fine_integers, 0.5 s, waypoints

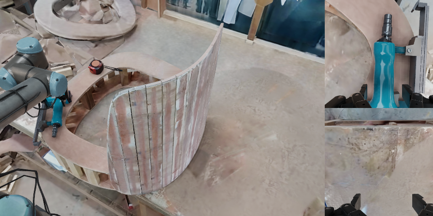R 373 -505 411, 47 2 -88, 1 100 3, 87. L 411 662 202, 0 -1 -100, -64 77 -1, 62. Camera -33 -110 1095, 56 32 -77, 50 -87 0
37347,-50502,41102,204,26525,378,8693,41078,66205,20188,10690,-29535,104,6244

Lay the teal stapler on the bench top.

37348,-50502,41103,205,26525,378,8760,40918,66194,16822,10615,-29524,72,5829
